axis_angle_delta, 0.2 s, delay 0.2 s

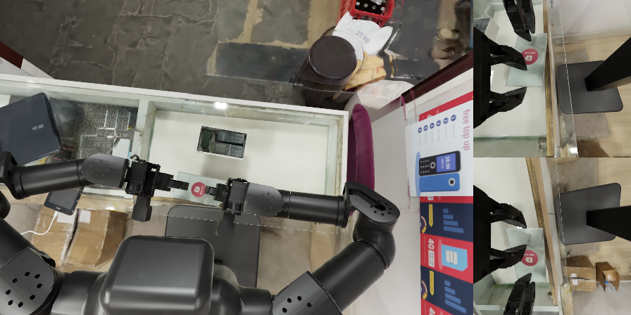R 230 -39 20, 3 30 -95, 11 95 30, 44. L 244 103 19, -2 -30 -95, 9 95 -30, 44. Camera 215 -100 1006, 15 0 -99, 10 -100 1

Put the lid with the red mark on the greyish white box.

right position: 0.2 0.3 0.9; rotation: 0.95 -0.17 0.26 0.8; gripper: 4.4
left position: 0.1 -0.5 0.8; rotation: -0.73 0.14 -0.67 0.6; gripper: 4.4
